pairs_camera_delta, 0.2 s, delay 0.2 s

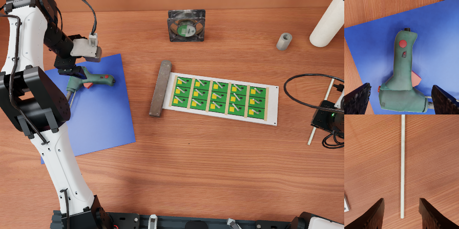R 418 17 683, 25 3 97, 87 42 -24, 41. L -271 -149 786, 28 37 89, -6 93 -36, 70. Camera 748, -8 -37 -93

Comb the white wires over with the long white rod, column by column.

R: position x=+21 y=-16 z=+42 rotation rx=+3.7 ry=+2.0 rz=-0.8 grip=-1 | L: position x=+12 y=+13 z=+31 rotation rx=-0.2 ry=+0.3 rz=+0.1 grip=-1
